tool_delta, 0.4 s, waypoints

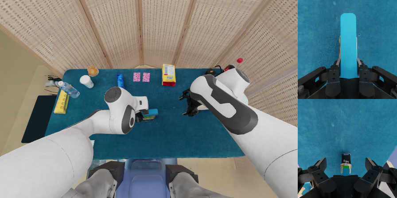R 201 646 213, -40 91 -5, 12 0 -99, 83. L -37 703 185, 28 96 3, 11 0 -99, 29. Camera 853, 1 93 37, 100 -1 0

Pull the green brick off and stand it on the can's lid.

R500500500 L500500501501500500476
